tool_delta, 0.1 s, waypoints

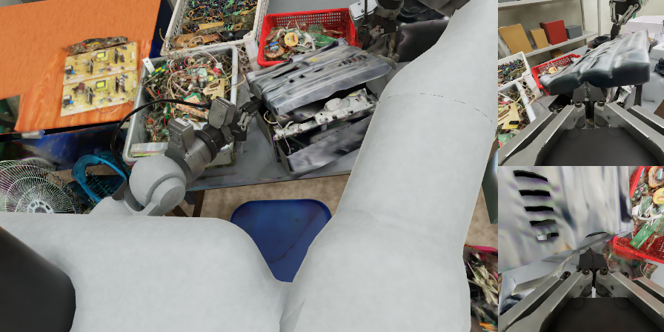R 142 641 699, -25 95 19, -19 -24 95, 0. L -109 614 552, 57 30 77, 79 7 -61, 0. Camera 845, -18 83 53, 98 21 0

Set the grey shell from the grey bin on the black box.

R513494523502504499500 L487508502498501499500
